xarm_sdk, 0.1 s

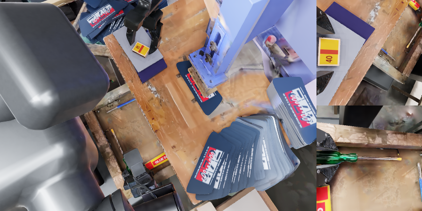R 60 -132 -73, -13 41 -90, 98 -7 -17, 26. L 314 214 40, -35 -20 -92, -50 86 1, 69. Camera 135 -197 957, 13 21 -97, 85 -52 0
right.set_servo_cartesian([60.4, -132.3, -72.8, -169.4, -23.1, 81.9])
right.set_gripper_position(216)
left.set_servo_cartesian([314.1, 214.2, 39.8, 179.6, -23.7, -149.6])
left.set_gripper_position(569)

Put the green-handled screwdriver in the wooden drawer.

right.set_servo_cartesian([57.7, -131.5, -76.9, -169.3, -23.6, 82.3])
right.set_gripper_position(95)
left.set_servo_cartesian([314.5, 214.1, 39.8, 179.7, -23.7, -149.7])
left.set_gripper_position(573)
